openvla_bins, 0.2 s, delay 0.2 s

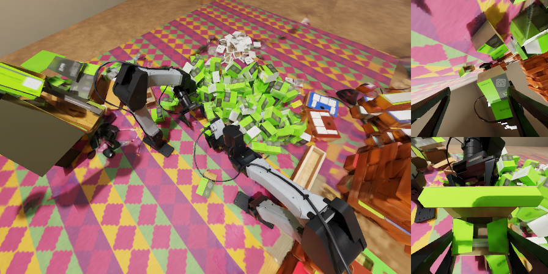R 29 -30 611, -48 -46 75, 81 -55 18, 68. L -48 -86 667, 48 85 21, 87 -43 -24, 97. Camera 711, 0 -44 -90

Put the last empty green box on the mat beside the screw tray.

166 151 124 95 140 184 171 136 133 134 177 169 159 254
